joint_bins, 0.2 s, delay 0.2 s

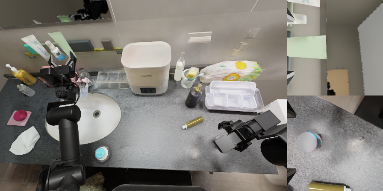R joints 15 -68 -1 -139 28 14 93, 284 -304 140, 0 0 -100, 86 50 0, 85. L joints -15 23 12 -95 19 4 4, 610 472 342, 93 24 27, 25 -97 0, 80. Camera 153 3 792, 46 11 -88, 6 -99 -10

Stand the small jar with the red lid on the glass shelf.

126 129 136 133 132 126 123 203 128 128 128 128 128 128 128 194
